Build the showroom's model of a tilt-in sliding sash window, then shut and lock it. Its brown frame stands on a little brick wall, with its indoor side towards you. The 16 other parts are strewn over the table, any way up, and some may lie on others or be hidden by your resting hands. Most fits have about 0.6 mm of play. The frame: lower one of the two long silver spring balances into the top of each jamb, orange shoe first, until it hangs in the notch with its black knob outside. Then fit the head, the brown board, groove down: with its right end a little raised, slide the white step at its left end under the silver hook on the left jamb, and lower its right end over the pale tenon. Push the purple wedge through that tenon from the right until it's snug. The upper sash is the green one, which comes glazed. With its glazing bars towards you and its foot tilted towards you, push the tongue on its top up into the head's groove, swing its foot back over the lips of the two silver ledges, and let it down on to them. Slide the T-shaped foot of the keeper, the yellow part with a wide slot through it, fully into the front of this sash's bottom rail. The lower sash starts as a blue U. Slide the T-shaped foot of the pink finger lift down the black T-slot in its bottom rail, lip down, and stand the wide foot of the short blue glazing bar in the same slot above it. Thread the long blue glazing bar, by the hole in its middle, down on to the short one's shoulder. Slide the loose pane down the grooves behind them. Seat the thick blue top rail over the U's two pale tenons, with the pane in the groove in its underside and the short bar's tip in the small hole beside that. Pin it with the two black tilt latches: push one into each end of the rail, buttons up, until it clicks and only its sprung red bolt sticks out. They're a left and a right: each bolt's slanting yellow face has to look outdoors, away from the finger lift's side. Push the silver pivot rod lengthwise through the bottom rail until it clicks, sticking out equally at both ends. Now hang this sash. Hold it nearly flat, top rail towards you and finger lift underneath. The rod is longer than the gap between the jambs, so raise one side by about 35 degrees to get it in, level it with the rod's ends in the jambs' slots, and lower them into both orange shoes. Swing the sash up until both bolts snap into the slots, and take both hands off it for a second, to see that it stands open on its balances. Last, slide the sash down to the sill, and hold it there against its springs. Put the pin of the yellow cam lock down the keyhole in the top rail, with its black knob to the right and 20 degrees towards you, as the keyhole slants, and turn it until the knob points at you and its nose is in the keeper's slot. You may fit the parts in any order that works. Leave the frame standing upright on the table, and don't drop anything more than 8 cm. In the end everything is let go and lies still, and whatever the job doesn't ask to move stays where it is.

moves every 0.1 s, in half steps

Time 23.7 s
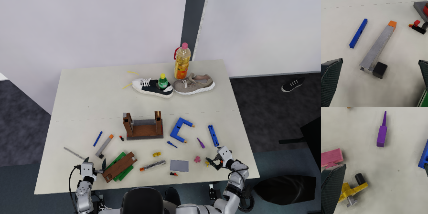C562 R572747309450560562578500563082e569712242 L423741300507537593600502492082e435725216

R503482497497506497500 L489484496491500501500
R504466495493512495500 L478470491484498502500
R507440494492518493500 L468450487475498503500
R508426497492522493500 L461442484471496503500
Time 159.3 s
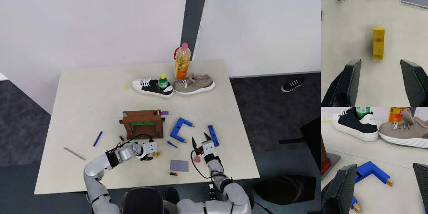C562 R550716323470516594594490532059e572679247 L494745306552585510515502401042e438694277

R503504499496502505500
hold
R494502498
R496502499
R496502499
R496502499
R497502497
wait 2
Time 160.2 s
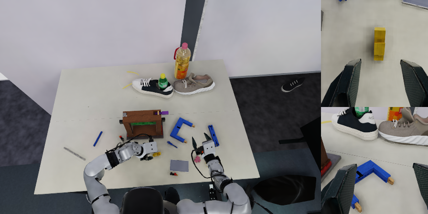C562 R550717323470517594595493531059e572679247 L494745306552585510516502401042e438695277

hold
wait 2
L512518503498502499494
L524538505499502497494
L523546507
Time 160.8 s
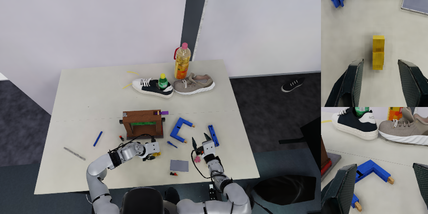C562 R550717323470517594595492531059e572679247 L497748306554584508514501401037e440697277

L512542507
L511536509
L512536507
L510532506
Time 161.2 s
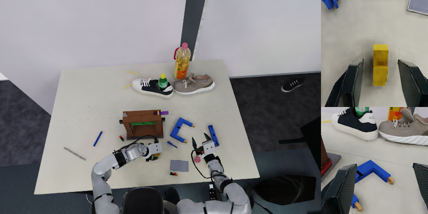C562 R550717323470517594595492531059e572679247 L501754307554583509514501401037e444700278

L507528505
L501518503
L497512501
L496506499
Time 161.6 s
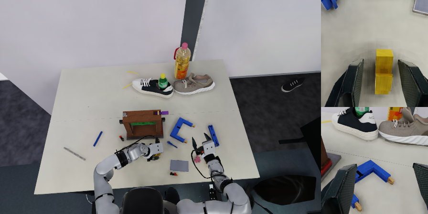C562 R550717323470517594595492531059e572679247 L502756308554584509515501401037e446702278

L497506497
L497506497499502502463
L497506497499502502463
L497506497499502502478
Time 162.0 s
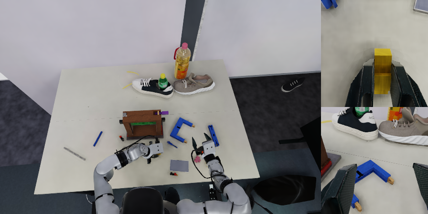C562 R550717323470517594595492531059e572679247 L502756308554584509515502401014e446702278

L499504497499500502487
L499504497499500502487
L497504497497500501487
L499490497
L499476497
L499456497
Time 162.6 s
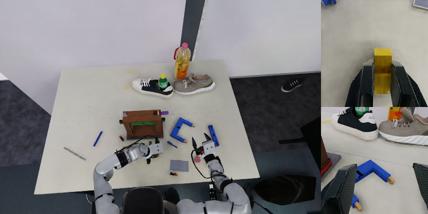C562 R550717323470517594595492531059e572679247 L501755308552585509514501401014e446701278

L504438501
L508450501
L506472500
L506486500
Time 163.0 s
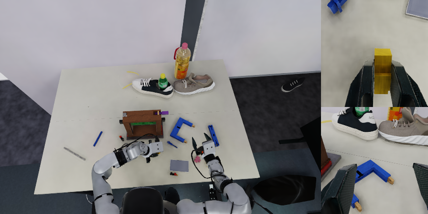C562 R550717323470517594595492531059e572679247 L501750307552585508514501401014e445698279

L506486502
L505486504
L505488504
L505490504
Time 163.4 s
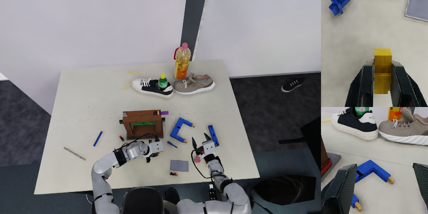C562 R550717323470517594595492531059e572679247 L501749308553585508514501401014e445697279

L504494501
L501496503
hold
hold
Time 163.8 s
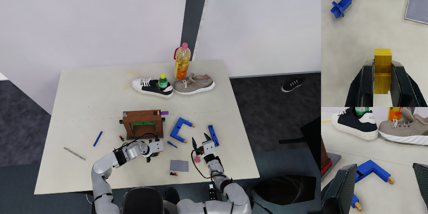C562 R550717323470517594595492531059e572679247 L501748308553584508514501401014e444697279

hold
hold
R477500493509494495515 L488474502497494492490
R456500487517488490515 L479448504491490484490
R437498481524484488508 L475428503487488478490
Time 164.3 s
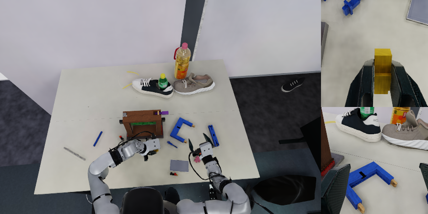C562 R547717322468514594594488533073e572680248 L498744309556582510518499402014e442696278

R431496479526482489500 L478422500486488475490
R438496482523484490500 L481432499487490478490
R439496480524482488500 L481432499487490478490
R435498478525482486500 L478428500486490475490
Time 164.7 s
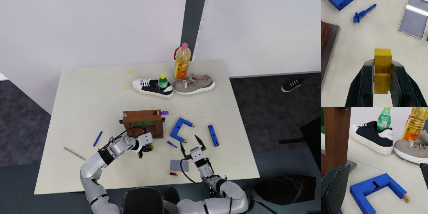C562 R535717318459502591588475540073e572685251 L493730310567574509526488404014e435691275

R439498480524484488500 L478432502487488478490
R435496480527482487500 L480434501487488478490
R425496476530480484500 L478434502487488478490
R443496481524484488500 L484452502491492484490
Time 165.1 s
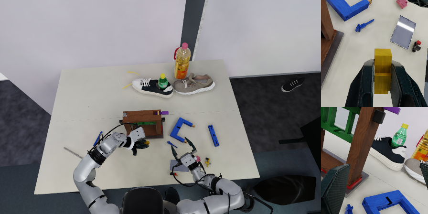C562 R525717315450492586582464544073e571689254 L490720311575566509530479407014e431687273

R443496481525486486500 L494476500495496491490
R433494479529482488500 L501494498
R440496482523484490500
R441494481526484489500
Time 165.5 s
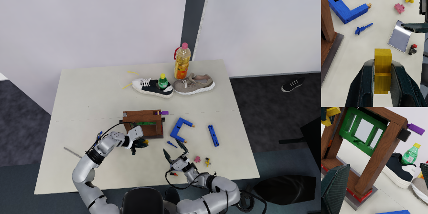C562 R514717311440484578573450546073e569694258 L489717311577564510531476408014e430687272

R435492480529484486500
R442492483524486488500
R448490484523488490500e490526509
R450492484521488491500e491526507
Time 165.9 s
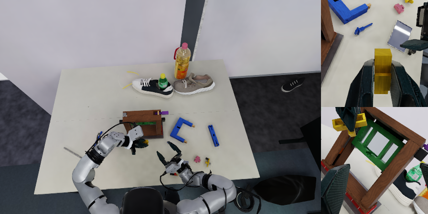C562 R505717308433479571566439544073e568698260 L489717311577564509531476408014e430687272

R448490484522486494500
R458488487520488493500
R465492490515490495500
R471492493513492494500
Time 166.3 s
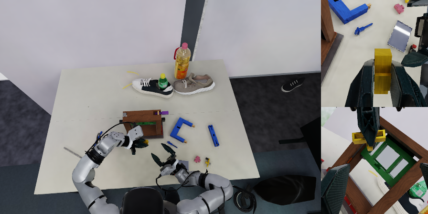C562 R499717306428476565560433543073e566701262 L489717311577563509531476408014e430687272

R473492493510494496500
R477492493510494497500
R475492492509494499500
R475490492509494499500
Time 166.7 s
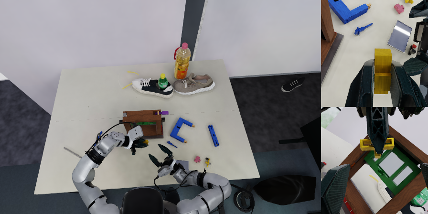C562 R495717305425475561557429541073e565702263 L489717311577563509531476408014e430687272

R477492493510494497500
R485492494506496500500
R489492496
R493494497
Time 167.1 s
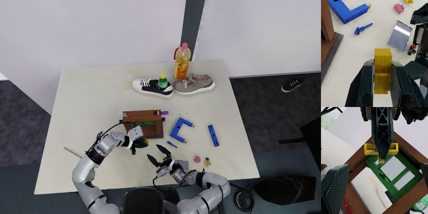C562 R493716305424474559556427540073e564703264 L489717311577563509531476408014e430687272

R493494497
R493492497
R494492498
R494492498
R496494499
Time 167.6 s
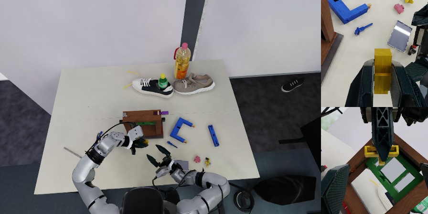C562 R492716304424473559556427540073e564703264 L489717311577563509531476408014e430687272

R498496499
hold
hold
R485496509501500498494
R476494516501502498494
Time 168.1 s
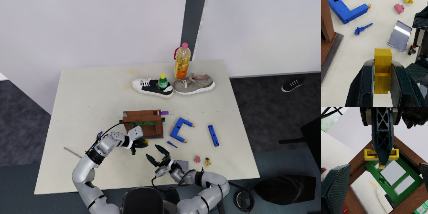C562 R492715304423473558556427539071e564703265 L489717311577563509531476408014e430687272

R472494521
R487498516
R490498515
R491498516
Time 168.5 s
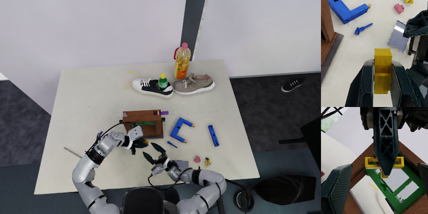C562 R488714307423473558556427539068e561704267 L489717311577563509531476408014e430687272

R490496515
R492498514
R490498513
R490498515
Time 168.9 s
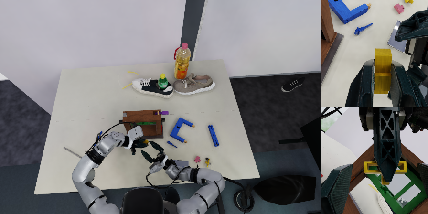C562 R485713308423473558556427539068e560705269 L489717311577563509531476408014e430687272

R490496513
R496498511
R499500508
R502500505
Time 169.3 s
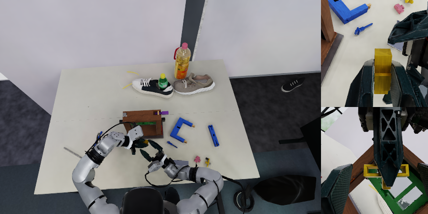C562 R484713310424473559556427539068e559705269 L489717311577563509531476408014e430687272

R502500505
R500500504500502500460
R500498504500502500460
R501498503500502500460
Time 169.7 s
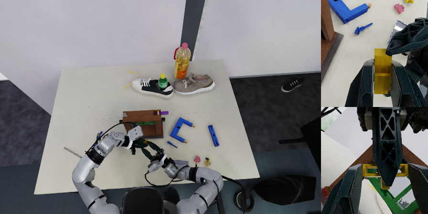C562 R484713310424473559556427539046e559705270 L489717311577564509531476408014e430687272

R501500503500500500460
R501500503500500500460
R502500501500500500460
hold
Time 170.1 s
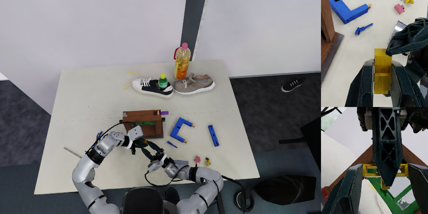C562 R484713310424473559556426539046e559705270 L489717311577563510532476408014e430687272

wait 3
L500500500500500500514
L500500500500500500507
hold
hold
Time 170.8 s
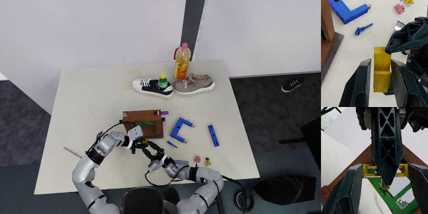C562 R484713310424473559556426538046e559705269 L489716311577563510531476408021e430686272

hold
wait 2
L480484496
L461468495
L449458492
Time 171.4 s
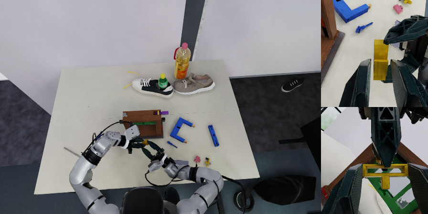C562 R484713310424473559556427539046e559705270 L485713310577563509531475408021e428685270

L449458492
R497502503503500488490 L449480499504490501500
R497504507505500476490 L453500505511480500500
R496508511509500463490 L450512506516472498500
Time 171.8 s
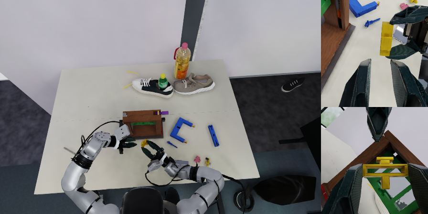C562 R484713311422478558549421537046e559703270 L475710310575563518539479411021e423683264

R497512514511500457490 L454510503519470495500
R497514514510498454490 L450506506522466494500
R498514514510498452490 L450504506523466492500
R498514514510500452490 L449502508525466493500
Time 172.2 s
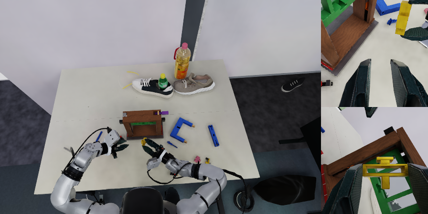C562 R483714313417496556526409532046e560697271 L464713311570558541558487419021e416683252

R500514515512500453490 L449502508525466493500
R500512515512500453490 L449502508525466493500
R501512518512500453490 L447502509525464493500
R503512519512500453490 L444500510525464493500
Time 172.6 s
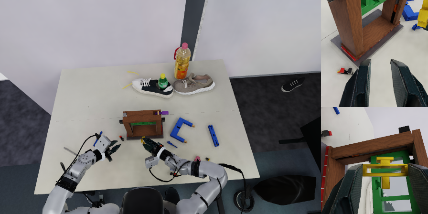C562 R482716315417513555503404527046e559692273 L455715311561551560572495431021e414681242

R505512519513502451490e493482508 L442504509525464493500
R507510520515502452490e490484509 L441508508522462494500
R504504523516502455490 L439510508522462494500
R501498524518500455490 L436512504522460494500
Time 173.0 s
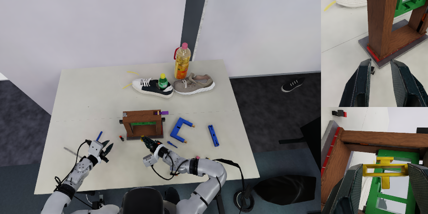C562 R482718317424533555473406519046e557687275 L444717313545538581587501451021e415677237

R504506523514500454490 L432514503522460494500
R507508525515502452490 L430514502521460496500
R509508525515502452490 L433514501520462497500
R510506528514504454490 L438516499517466500500
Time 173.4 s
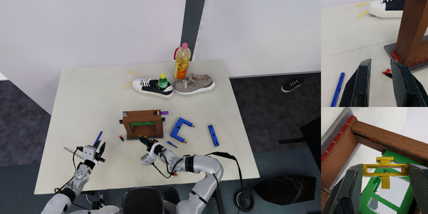C562 R481720318433550556447416512046e552682278 L434718315526525593596502473021e414679237

R510506528514504454490 L442516498515470500500
R510504530516504455490 L460514497508482501500
R510504530516504455490 L478510496501490503500
R511502530516504455490 L490510494
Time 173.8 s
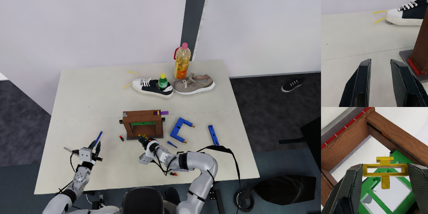C562 R481722320446561558428430506046e547678281 L428719315516518597599502483021e414681237

R511500530516504455490 L495512491
R511500530518504455490e461484510 L497512492
R510500530516504455490e460488510 L497512492
R509496532518502455490 L496508494
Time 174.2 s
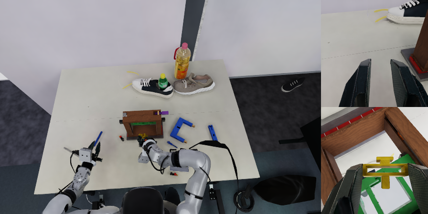C562 R481724323465570563410455500046e538675283 L428720315515519597599503484021e414681237

R510492534518502455490 L497506497
R511494532518504455490
R513494533519504454490
R513492533518504455490
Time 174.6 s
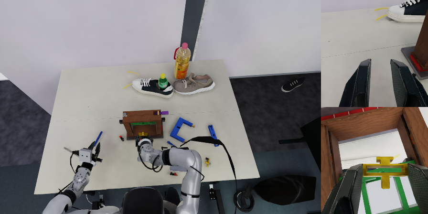C562 R481726325483572567402482495046e529672284 L427720315515520597599503484021e414681237

R514490534517504457490
R513490538515506469490
R511486541513506479490
R511484537511506489490
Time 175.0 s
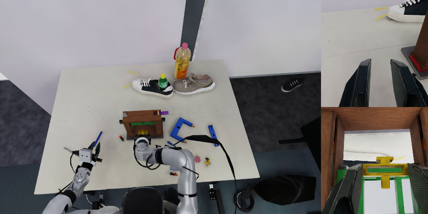C562 R482727329495571570400499494046e523672284 L427720315515520597599503484021e414681237

R508482533511504494490
R508482533510504497490
R506482535509504499490
R506484535506504500490
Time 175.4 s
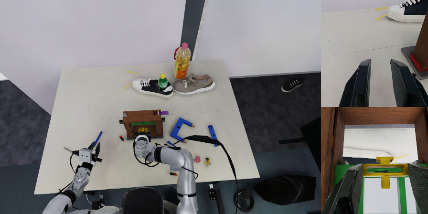C562 R482726332496570571400501494046e522672284 L427720315515520597599503484021e414681237

R506486533506504500490
R508486529506504500490
R508488523504504500490
R509488516505504498490
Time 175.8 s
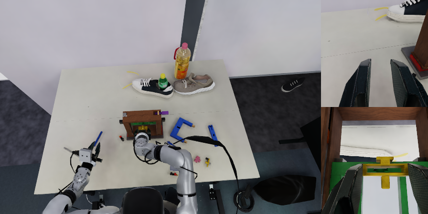C562 R481726334496570572400501493046e521672284 L427720315515520597599503484021e414681237

R509488515504506500490
R507488514506506500490
R507488514506506500490
R507488514504504500490
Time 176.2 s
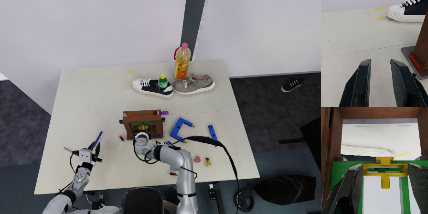C562 R482726335497569572400501495045e521672284 L427720315515520597599503484021e414681237

R505490509
R502494505
R501496503
hold
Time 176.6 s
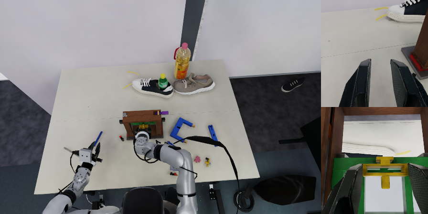C562 R482725336498569573400501495045e521672284 L427720315515520597599503484021e414681237

hold
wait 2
R501500503
R500498504498502499490
R500498506
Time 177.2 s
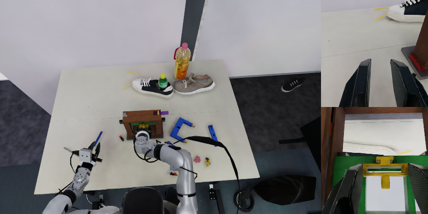C562 R483724336498569573400502496045e521672284 L427720315515520597599503484021e414681237

R497498507497504501490
R496498505496502500490
R496498505
R493500501
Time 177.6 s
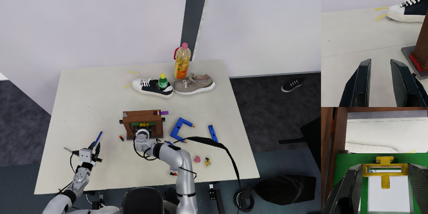C562 R483724338501570572400502498045e520672283 L427720315515520597599503484021e414681237

R492500499
R493500497
R493500497
R494500498
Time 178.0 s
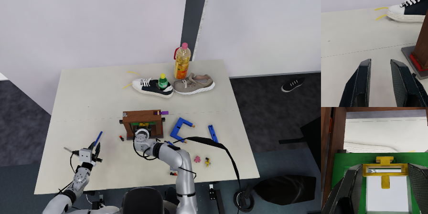C562 R483724338500570572400502498045e520672283 L427720315515520597599503484021e414681237

R494500498
hold
hold
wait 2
R499500502
